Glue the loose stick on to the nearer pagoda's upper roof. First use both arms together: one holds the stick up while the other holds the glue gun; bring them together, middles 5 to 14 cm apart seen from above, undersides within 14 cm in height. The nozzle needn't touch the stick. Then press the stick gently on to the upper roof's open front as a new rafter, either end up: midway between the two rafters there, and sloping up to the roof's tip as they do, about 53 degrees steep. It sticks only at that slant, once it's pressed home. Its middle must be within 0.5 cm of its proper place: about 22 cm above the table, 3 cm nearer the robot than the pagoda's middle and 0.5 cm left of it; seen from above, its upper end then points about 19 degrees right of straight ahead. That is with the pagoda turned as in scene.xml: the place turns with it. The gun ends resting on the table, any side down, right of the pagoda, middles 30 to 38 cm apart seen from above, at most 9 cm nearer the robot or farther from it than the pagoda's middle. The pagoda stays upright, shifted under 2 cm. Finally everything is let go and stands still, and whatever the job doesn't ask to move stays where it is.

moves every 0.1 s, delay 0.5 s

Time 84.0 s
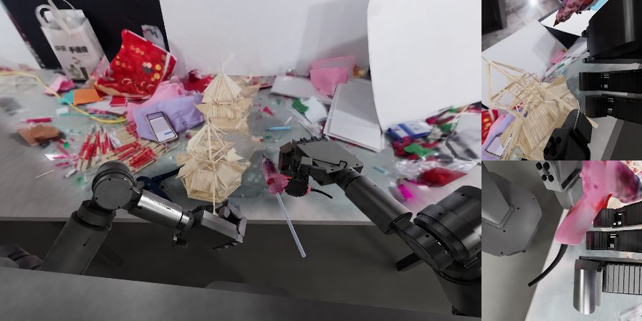C550 R535616330465593487481480404023e608624257 L490640327493527596593537496001e407622274 E505550

R497503499e489504489 L505499500
R497503499e488505487 L505499501501500501500
R496502499 L504499500502501501500
R498502499 L503499500
R499503499 L503500500501500501500
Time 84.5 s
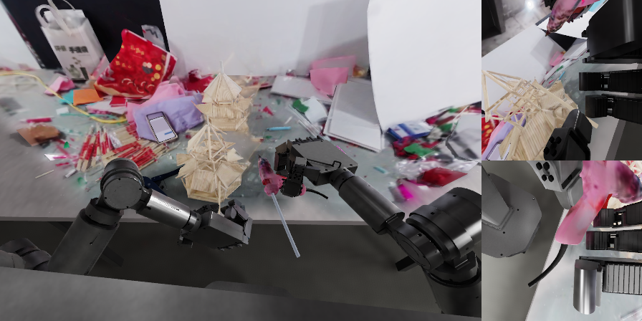C550 R533616330465593487481479404023e602625255 L494639327495524597592540495001e411621275 E505550

R498503499e492503490 L503500500
R498503499e490503489 L502500500
R498503499 L502499500500501501500
R499503499 L503499500
R499503499 L503500500501500501500
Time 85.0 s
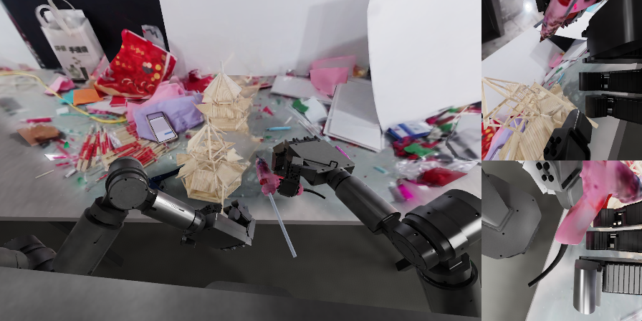C550 R532616330465593487481479404023e598626253 L496639327495522597591541495001e413621276 E505550

R498503500e493502492 L502500500
R498503499e491502490 L502499499
R498502499 L502499500501501501500
R499503499 L502500500
R499503499 L502500500
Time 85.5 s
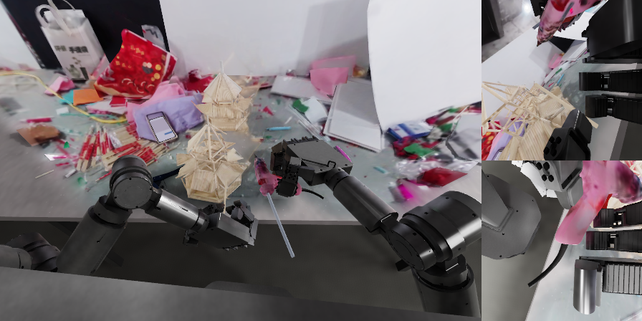C550 R531616330465593487481479404023e595626251 L497639327496521598590543495001e414620277 E505550

R498503499 L503500500
R499503499e492502491
R500503499e493502491
R499502499
R500502499
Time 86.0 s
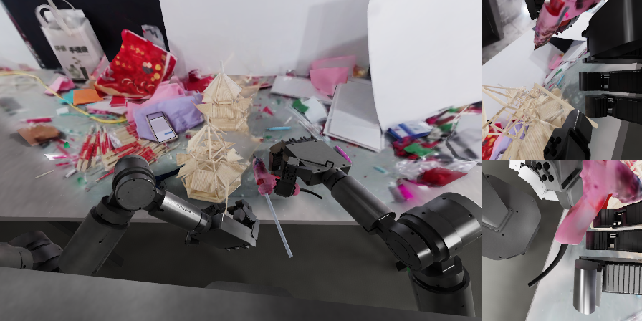C550 R530616330465593487481479404023e592626249 L498638327496520598590544495001e415620277 E505550

R500503499
R500503499
R500503499
R500503499
R500503499
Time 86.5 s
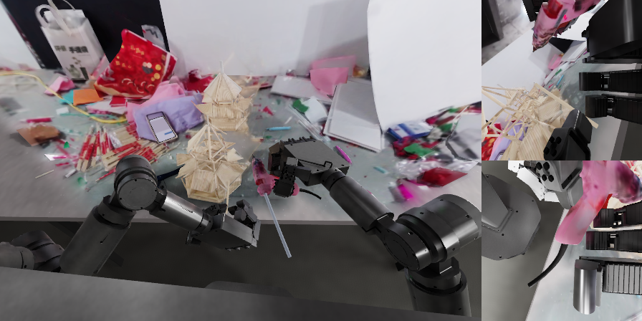C550 R529617330465593487481479404023e590627247 L498638327496520598590544495001e416620277 E505550

R500503500
R501502500
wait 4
R506501500
R511501501
R513501502
R514500501
R514500501
R514501501
R514501501
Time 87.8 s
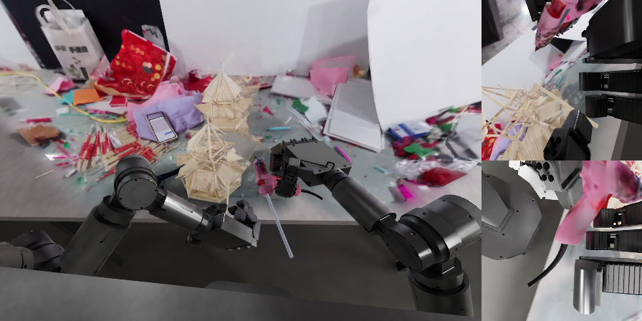C550 R531617330465593487480479404023e592627247 L498638327496520598590544495001e416620277 E505550

R511500501
R511501503
R513503504e522499506
R513503504e525498507
R513503504
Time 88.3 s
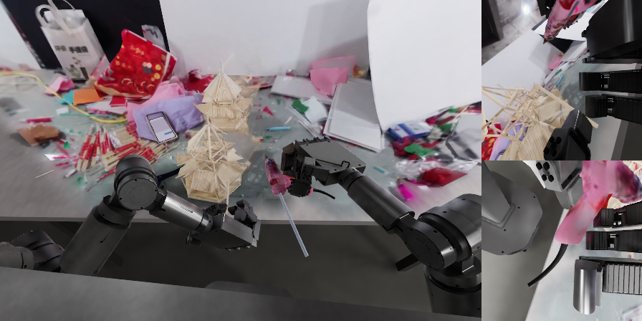C550 R539617330465593487480479404023e599627248 L498638327496520598590544495001e416620277 E505550

R513503504
R513503504
R513503504e529494507
R510503503e529492509
R510505506501499497500 L497497502500502500500
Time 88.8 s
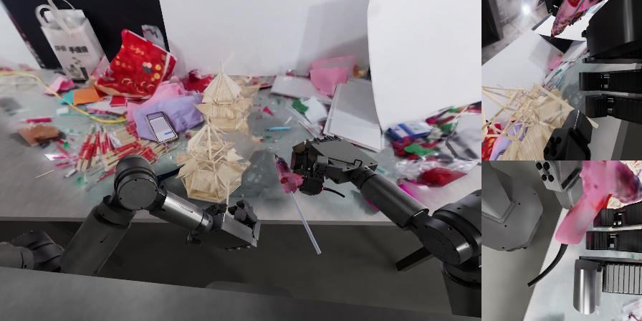C550 R545618332465593487480479404023e608627250 L498638327496520598590544495001e416620277 E505550

R509506508502499497500 L495494504500503500500
R509507508502499497500 L494493504500503499500
R509507508501499497500e525488511 L494493503500504499500
R509507508501499497500e528485513 L494494504500504499500
R511507509502499495500 L493494504500503499500
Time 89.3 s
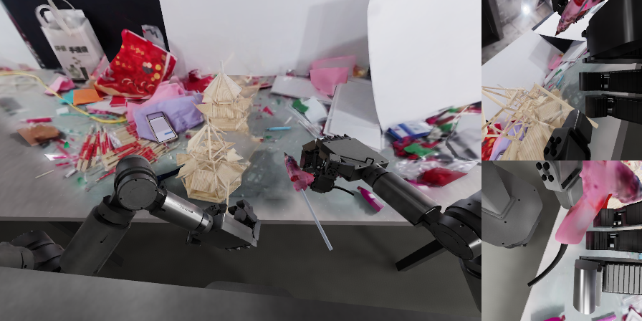C550 R552620334466593487481479404023e621624252 L499637327498520598590543493001e415619278 E505550

R507504506501500497500 L495496502
R505505506501500498500 L496496503500502500500
R506507509501499497500e519486511 L495494503500503499500
R506508510501499496500e522482514 L495494504499503499500
R508508511502499495500 L495494504499503499500
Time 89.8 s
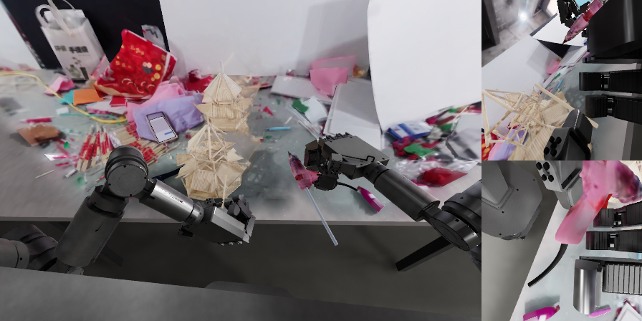C550 R557623339471595489481483403023e631619256 L495634329504520598590542487001e412618281 E505550

R507508510502499497500 L494493503500503499500
R506508509502499497500 L494494503500503499500
R506508509502500496500e513486511 L494494504500503499500
R504505506e513485512 L497497502
R506505507501499497500 L497497502500502500500
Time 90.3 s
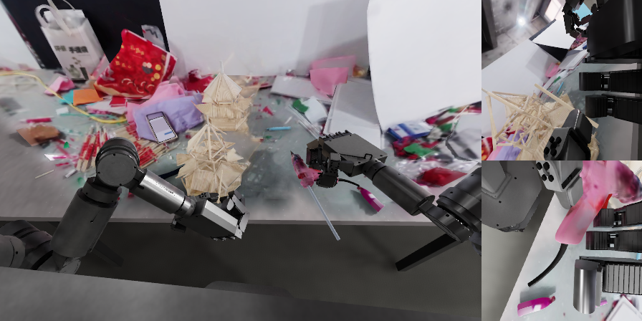C550 R560626343477597491482486403023e637614260 L493631331510520597590541483001e410617284 E505550

R505507509501499497500 L495495503500503500500
R505508510501500497500 L495495503500503499500
R505508510501499497500 L495495503
R505509510502499497500e505491507 L495495503499502499500
R505508510502500497500e504492507 L495494504499503499500
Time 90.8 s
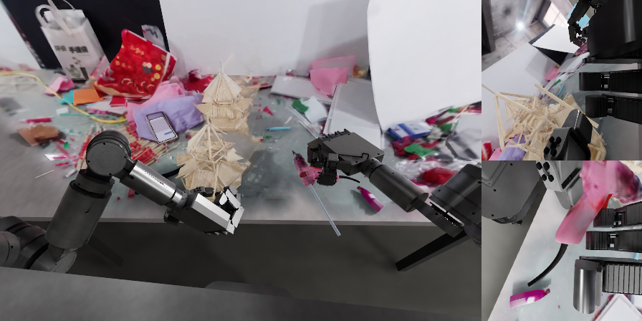C550 R562630347481598493482489402023e642609263 L491628332514520597589540479001e408615286 E505550

R506508511502499496500 L495494504500503500500
R505507509501499497500 L496496503500503500500
R505508507501499497500 L495495503500503499500
R504509508502499496500 L494494503500503499500
R504510509502500496500 L494494504500503499500
